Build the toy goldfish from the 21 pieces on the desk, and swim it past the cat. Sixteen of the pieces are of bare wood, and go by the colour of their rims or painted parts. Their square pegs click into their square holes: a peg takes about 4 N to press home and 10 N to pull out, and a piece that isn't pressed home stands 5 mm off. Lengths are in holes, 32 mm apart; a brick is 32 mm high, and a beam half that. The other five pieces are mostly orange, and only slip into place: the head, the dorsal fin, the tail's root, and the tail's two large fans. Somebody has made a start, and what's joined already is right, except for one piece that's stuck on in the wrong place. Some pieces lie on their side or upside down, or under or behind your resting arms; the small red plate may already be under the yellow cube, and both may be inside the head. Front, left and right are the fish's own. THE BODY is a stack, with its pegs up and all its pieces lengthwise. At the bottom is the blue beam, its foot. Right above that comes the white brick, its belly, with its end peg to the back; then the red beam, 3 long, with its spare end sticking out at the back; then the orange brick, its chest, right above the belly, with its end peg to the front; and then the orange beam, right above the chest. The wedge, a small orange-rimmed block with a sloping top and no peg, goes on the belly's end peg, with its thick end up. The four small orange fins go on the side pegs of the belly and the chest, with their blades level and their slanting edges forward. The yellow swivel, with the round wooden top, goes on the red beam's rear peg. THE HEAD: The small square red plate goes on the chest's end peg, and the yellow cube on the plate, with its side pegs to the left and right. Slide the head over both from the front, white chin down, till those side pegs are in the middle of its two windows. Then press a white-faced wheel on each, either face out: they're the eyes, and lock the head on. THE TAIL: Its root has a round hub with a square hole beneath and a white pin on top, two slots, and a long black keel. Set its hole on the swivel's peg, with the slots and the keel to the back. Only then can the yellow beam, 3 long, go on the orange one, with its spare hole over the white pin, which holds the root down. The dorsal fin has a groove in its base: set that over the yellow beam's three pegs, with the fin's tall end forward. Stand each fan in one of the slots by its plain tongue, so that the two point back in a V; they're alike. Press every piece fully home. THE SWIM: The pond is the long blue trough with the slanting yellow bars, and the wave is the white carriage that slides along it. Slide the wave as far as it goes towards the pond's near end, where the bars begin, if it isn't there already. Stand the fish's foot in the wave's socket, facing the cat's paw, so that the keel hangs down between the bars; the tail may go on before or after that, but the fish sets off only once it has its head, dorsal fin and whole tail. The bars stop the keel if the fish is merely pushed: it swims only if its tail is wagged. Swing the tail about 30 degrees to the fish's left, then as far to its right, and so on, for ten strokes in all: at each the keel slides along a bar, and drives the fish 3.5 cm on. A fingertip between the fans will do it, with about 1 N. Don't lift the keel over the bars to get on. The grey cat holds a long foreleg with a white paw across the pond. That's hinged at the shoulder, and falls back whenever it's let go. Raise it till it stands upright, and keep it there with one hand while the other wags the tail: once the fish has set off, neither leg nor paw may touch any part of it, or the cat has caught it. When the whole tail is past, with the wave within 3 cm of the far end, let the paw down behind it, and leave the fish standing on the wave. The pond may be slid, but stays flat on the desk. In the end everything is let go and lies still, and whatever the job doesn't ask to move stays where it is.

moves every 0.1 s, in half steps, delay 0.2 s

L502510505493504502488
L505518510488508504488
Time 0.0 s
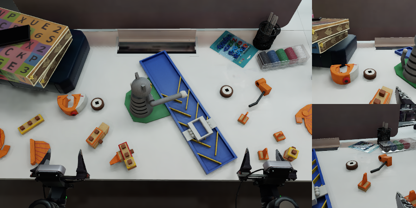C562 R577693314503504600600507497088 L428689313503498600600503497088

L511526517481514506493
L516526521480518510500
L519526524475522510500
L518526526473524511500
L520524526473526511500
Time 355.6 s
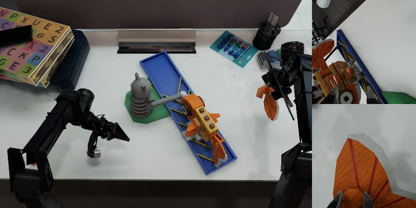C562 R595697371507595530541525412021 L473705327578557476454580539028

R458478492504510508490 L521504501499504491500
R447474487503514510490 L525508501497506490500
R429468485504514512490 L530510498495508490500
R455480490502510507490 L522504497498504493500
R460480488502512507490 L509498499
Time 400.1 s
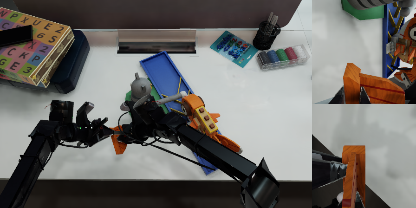C562 R466698325427568504566570527005 L461699331566571526567429522015

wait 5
L498500499500500500516
L498500499500500500516
L500500500500500500512
hold
hold
hold
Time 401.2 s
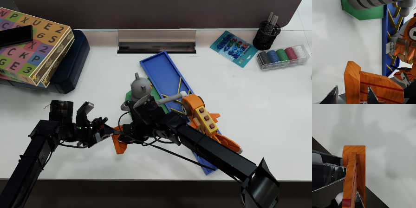C562 R466698325427569504567569526005 L460699331566571526567429522029

hold
L494496498
L489492496
L481482493
L479474493
R520496505502500494496 L478472490501502496500
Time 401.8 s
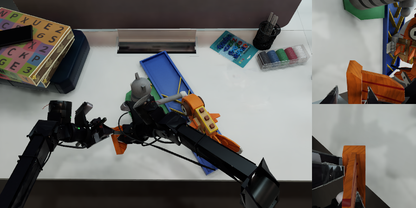C562 R466698325427568504567570526005 L459699331566571526567430523029

R541490510504498489496 L479474488502502494500
R565484515507498481496 L483480490503502492500
R575476516512498479496 L487482493503502491500
R564482512509498480496 L493488495503502491500
R564484510509498480496 L495490496503502492500
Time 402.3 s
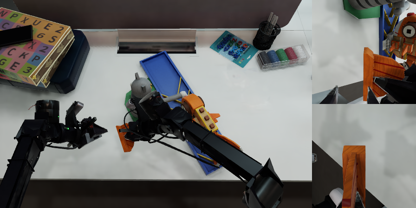C562 R472697327431572504570566528005 L455694329568569527565427522029

R572484513510498478496 L497492497502502494500
R581478516511498476496 L497494497502502494500
R554486511508500484496 L499496497
R554488509506498483496
R564486512507498479496
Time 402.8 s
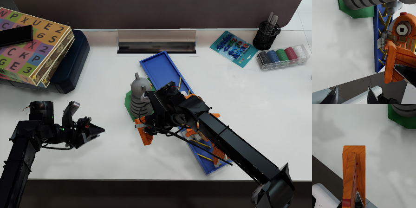C562 R488693331443582509579551534005 L453691329571564528561423520029

R581480516511498476496
R556486509508500484496
R554486504506498483496
R566484505506496479496
R584480509507498475496
